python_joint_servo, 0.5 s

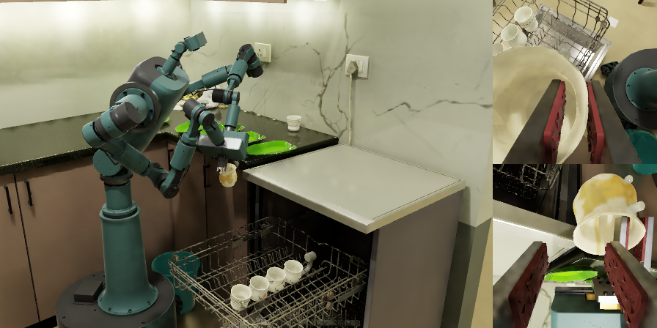R joints 154 -129 66 119 9 -129 -31, 295 -75 72, 18 64 -74, -97 26 -1, 34. L joints -57 89 24 -111 -109 29 6, 253 -27 29, -14 -51 -85, -97 25 0, 11. Camera 520 -1715 671, -10 93 -34, 99 10 0
right.servo_j([2.694, -2.258, 1.153, 2.076, 0.155, -2.257, -0.534])
right.gripper.move(0.034)
left.servo_j([-0.997, 1.551, 0.424, -1.937, -1.903, 0.502, 0.109])
left.gripper.move(0.011)

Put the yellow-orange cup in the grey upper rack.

right.servo_j([2.685, -2.256, 1.150, 2.077, 0.154, -2.254, -0.536])
left.servo_j([-0.973, 1.558, 0.407, -1.922, -1.897, 0.526, 0.122])
left.gripper.move(0.000)
